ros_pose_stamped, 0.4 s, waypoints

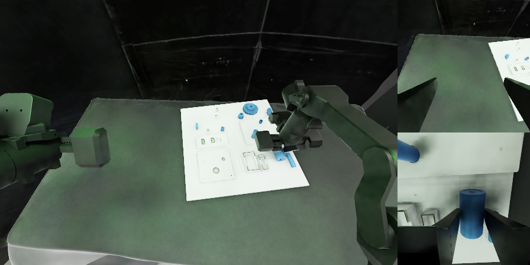R 462 -242 33, 3 0 -100, 11 -99 0, 28. L 350 252 267, 75 1 -67, 2 -100 1, 86. Camera 175 -7 540, 57 6 -82, 5 -100 -4
right_pose: {position: {x: 0.4624, y: -0.2422, z: 0.0335}, orientation: {x: -0.998, y: -0.057, z: -0.016, w: 0.000}}
right_gripper: {position: 0.0275}
left_pose: {position: {x: 0.3503, y: 0.2523, z: 0.2668}, orientation: {x: -0.913, y: -0.008, z: -0.408, w: 0.001}}
left_gripper: {position: 0.0860}

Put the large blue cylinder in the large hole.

right_pose: {position: {x: 0.4568, y: -0.2301, z: 0.0569}, orientation: {x: -0.998, y: -0.058, z: -0.015, w: 0.000}}
right_gripper: {position: 0.0117}
left_pose: {position: {x: 0.3503, y: 0.2523, z: 0.2668}, orientation: {x: -0.913, y: -0.008, z: -0.409, w: 0.000}}
